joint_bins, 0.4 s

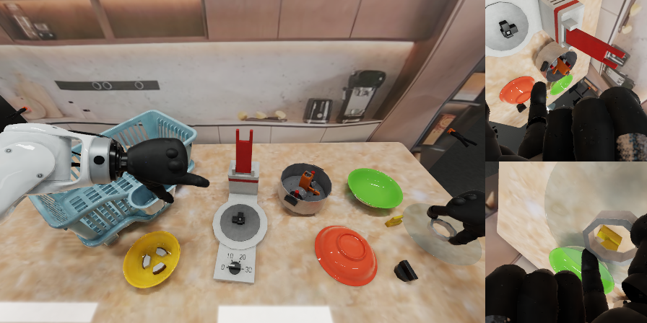R joints -109 -17 89 -81 -60 -20 -3, 423 -537 114, -1 0 -100, -100 -7 1, 52, tips -17 -121 191, -14 -178 190, -10 -141 106, 3 -138 95, 18 -131 88. L joints 53 -32 -48 -104 80 -43 15, 451 127 257, 7 -16 -98, 42 -89 18, 63, tips -24 117 187, -19 194 186, -14 141 92, 4 140 85, 17 139 82. Camera 170 -9 615, 70 1 -71, 1 -100 0

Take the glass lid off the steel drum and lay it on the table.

149 112 106 162 104 122 101 95 128 128 128 128 128 128 128 128 128 128 128 128 128 128 128 128 128 128 128 128 128 128 178 128 128 128 128 128 128 128 128 128 128 128 128 128 128 128
